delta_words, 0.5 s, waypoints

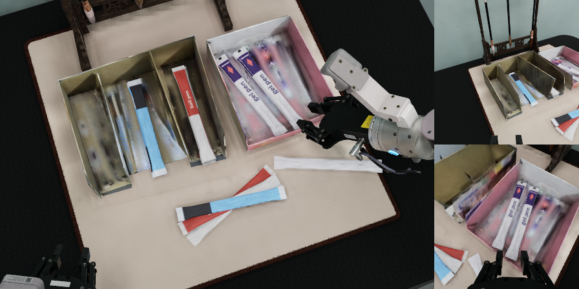R 147 929 368, -60 69 40, 57 1 82, 27. L -196 853 136, 10 47 88, 99 0 -11, 28. Camera 1000, 0 95 33, 100 0 0

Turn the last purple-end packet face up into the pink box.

R right 102 down 25 near 62 tipaway 2 ccw 32 tipleft 3 open 1 L right 0 open 1
